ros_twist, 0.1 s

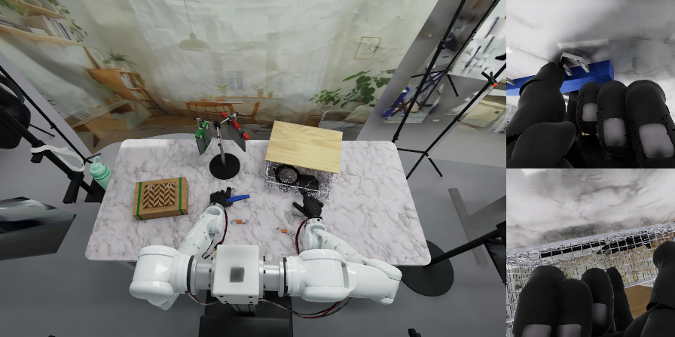R 430 -257 69, 58 66 -47, -81 55 -22, 47, tips -9 -116 196, 12 -163 198, 11 -119 113, 15 -111 103, 21 -115 96. L 453 92 9, 20 -48 -85, 93 38 0, 20, tips -24 141 198, -18 158 198, -11 118 119, -7 115 105, 2 117 92. Camera -141 -50 1289, 52 2 -85, 2 -100 -1

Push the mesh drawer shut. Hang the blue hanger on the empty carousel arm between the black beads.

right_twist: {linear: {x: 0.142, y: -0.033, z: 0.000}, angular: {x: 0.00, y: 0.00, z: 0.00}}
right_gripper: {position: 0.049}
right_thumb: {thumb_x: 0.000, thumb_y: 0.000, thumb_z: 0.000}
right_index: {index_x: 0.000, index_y: 0.000, index_z: 0.000}
right_middle: {middle_x: 0.000, middle_y: 0.000, middle_z: 0.000}
right_ring: {ring_x: 0.000, ring_y: 0.000, ring_z: 0.000}
right_little: {little_x: 0.000, little_y: 0.000, little_z: 0.000}
left_twist: {linear: {x: 0.000, y: 0.000, z: 0.000}, angular: {x: 0.00, y: 0.00, z: 0.00}}
left_gripper: {position: 0.008}
left_thumb: {thumb_x: 0.000, thumb_y: 0.000, thumb_z: 0.000}
left_index: {index_x: 0.000, index_y: 0.000, index_z: 0.000}
left_middle: {middle_x: 0.000, middle_y: 0.000, middle_z: 0.000}
left_ring: {ring_x: 0.000, ring_y: 0.000, ring_z: 0.000}
left_little: {little_x: 0.000, little_y: 0.000, little_z: 0.000}
